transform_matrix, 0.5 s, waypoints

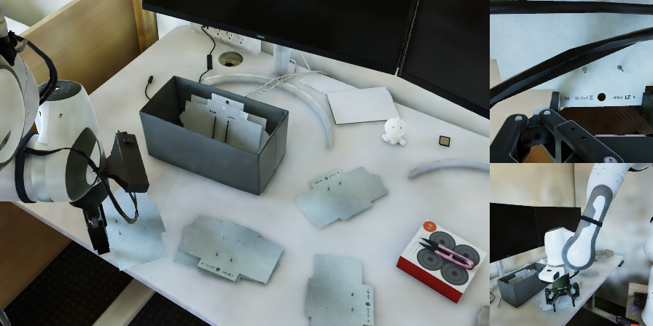R 373 141 59, -4 -1 -100, -75 -66 4, 79. Camera -72 -336 915, 62 25 -74, 38 -93 0
matrix: 0.655 -0.755 -0.041 0.373 -0.755 -0.655 -0.009 0.141 -0.020 0.037 -0.999 0.059; gripper: 0.079

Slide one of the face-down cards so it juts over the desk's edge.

matrix: 0.865 -0.502 -0.005 0.364 -0.502 -0.865 -0.001 0.274 -0.003 0.004 -1.000 0.045; gripper: 0.067
